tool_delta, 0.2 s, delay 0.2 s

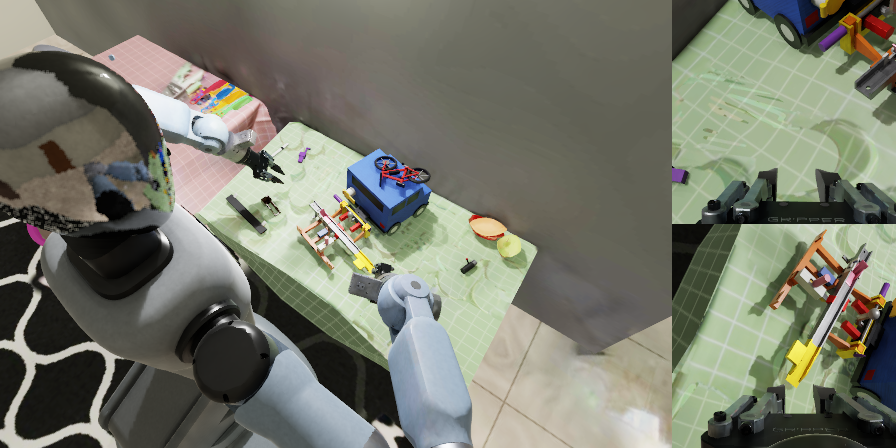R 91 900 430, -10 82 56, 28 -52 81, 23. L -175 1008 837, 56 82 15, -4 21 -98, 31. Camera 1122, 0 84 55, 100 0 0

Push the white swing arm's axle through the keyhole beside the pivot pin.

R499499500500500500499 L444471496518510472501
